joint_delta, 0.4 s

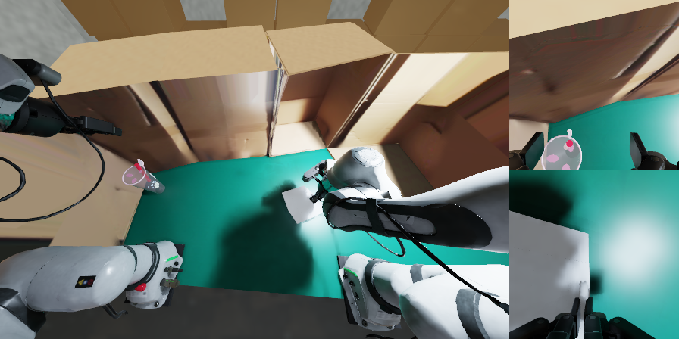R joints 16 -9 14 -169 7 159 -15, 287 -254 54, 0 0 -100, 61 -79 0, 8. L joints 3 -64 8 -160 3 123 6, 347 460 392, 48 -1 -88, 0 -100 1, 89. Camera 84 3 708, 45 5 -89, 6 -100 -2

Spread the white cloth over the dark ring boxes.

R499500500500500500500518 L500500500500500500500501
